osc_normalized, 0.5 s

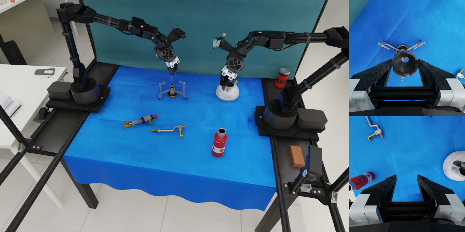R 0 -193 220, -2 39 -92, 96 -24 -12, 42. L 130 49 184, 27 -33 -91, -76 -65 1, 49. Camera -819 -128 792, 70 13 -70, 17 -99 -1

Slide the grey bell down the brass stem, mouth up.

[0.001, -0.012, 0.002, 0.028, -0.017, 0.032, -0.52, 0.022, 0.009, -0.045, 0.016, 0.015, 0.007, 0.72]
